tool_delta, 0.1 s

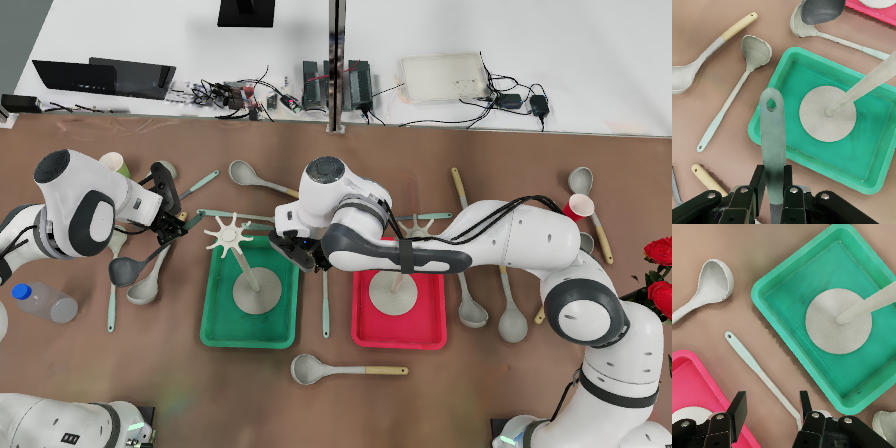R -49 1023 368, -12 98 -15, -79 0 62, 48. L -356 963 430, 30 95 10, 39 -2 -92, 19. Camera 1267, 1 91 42, 100 -2 0

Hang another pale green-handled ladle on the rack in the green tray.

R489459570501463472499 L519531445486527533481
